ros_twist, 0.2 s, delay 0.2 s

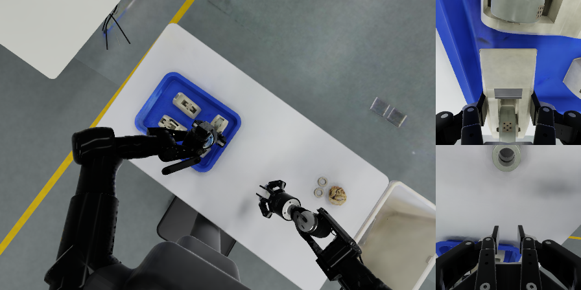R 280 -65 128, -6 42 -91, -99 -14 0, 29. L 373 211 79, 33 -2 -94, 3 100 -1, 49. Camera 306 148 1003, 3 2 -100, 56 -83 0

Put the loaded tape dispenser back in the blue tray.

right_twist: {linear: {x: 0.000, y: 0.000, z: 0.000}, angular: {x: 0.00, y: 0.00, z: 0.00}}
right_gripper: {position: 0.029}
left_twist: {linear: {x: 0.002, y: 0.000, z: -0.036}, angular: {x: 0.00, y: 0.00, z: 0.00}}
left_gripper: {position: 0.007}
